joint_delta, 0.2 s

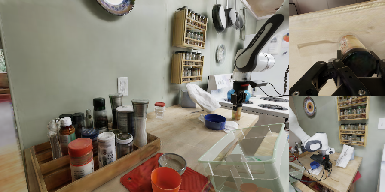R joints -10 -13 -26 -164 -12 153 -16, 297 -195 75, 0 0 -100, 17 99 0, 48. Camera 51 773 310, 74 -65 -19, -66 -75 1

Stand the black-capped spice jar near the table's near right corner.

R501503499504505494499534
